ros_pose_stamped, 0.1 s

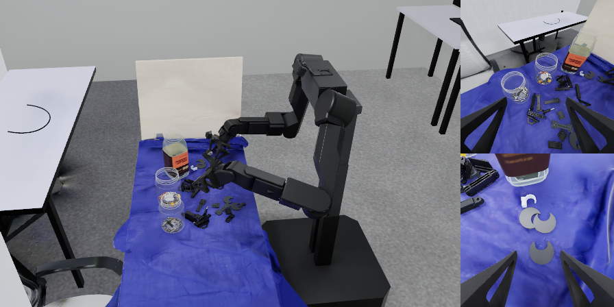R 442 -201 34, 54 19 -82, 33 -95 -1, 72. L 513 238 233, 71 -49 -50, -56 -83 0, 99. Camera 528 1575 1260, -8 -82 -56, -100 10 0
right_pose: {position: {x: 0.4424, y: -0.2007, z: 0.0341}, orientation: {x: -0.941, y: -0.157, z: -0.295, w: 0.053}}
right_gripper: {position: 0.0716}
left_pose: {position: {x: 0.5129, y: 0.2382, z: 0.2334}, orientation: {x: 0.828, y: -0.256, z: 0.476, w: 0.148}}
left_gripper: {position: 0.0987}

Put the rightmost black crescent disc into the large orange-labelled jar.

right_pose: {position: {x: 0.4439, y: -0.2021, z: 0.0304}, orientation: {x: -0.941, y: -0.157, z: -0.296, w: 0.052}}
right_gripper: {position: 0.0720}
left_pose: {position: {x: 0.5130, y: 0.2382, z: 0.2335}, orientation: {x: 0.828, y: -0.256, z: 0.476, w: 0.148}}
left_gripper: {position: 0.0999}
